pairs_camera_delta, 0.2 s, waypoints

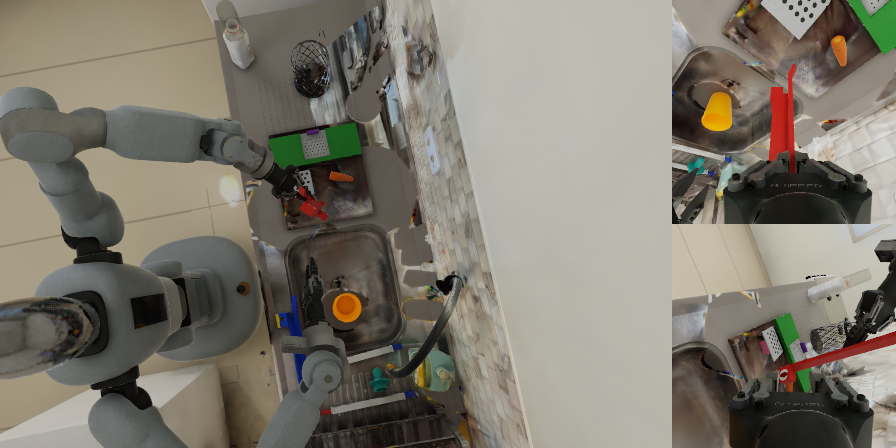R -70 108 1213, -13 -80 59, 29 -60 -75, 37. L -65 -66 1214, 61 39 69, 56 -83 -3, 7. Camera 1456, 1 -9 -100

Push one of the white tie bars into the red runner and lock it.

R: position x=+6 y=+30 z=+12 rotation rx=-5.0 ry=+2.8 rz=-2.4 grip=-1 | L: position x=+19 y=+10 z=+0 rotation rx=+1.9 ry=+9.1 rz=-0.3 grip=-7
